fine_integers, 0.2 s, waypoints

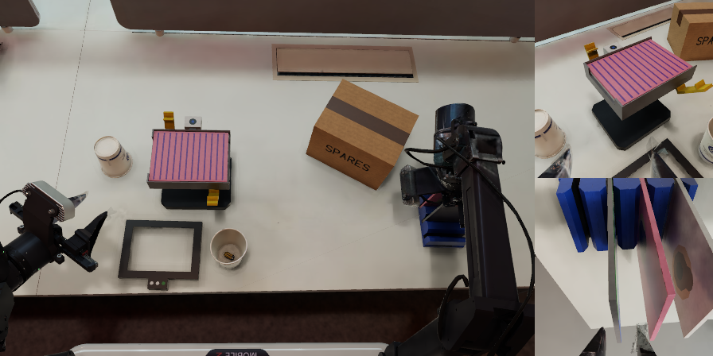R 327 -437 186, 5 -49 -87, 100 -4 8, 20. L 277 229 250, 75 -54 -38, -58 -81 0, 49. Camera 8 -11 957, 41 -6 -91, -2 -100 6
32663,-43686,18621,19661,18541,-4229,1993,27695,22913,25032,22426,-7182,15076,4935

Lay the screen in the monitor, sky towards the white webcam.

32352,-44015,18702,19640,18455,-4524,2112,27693,22912,25025,22420,-7195,15086,4979
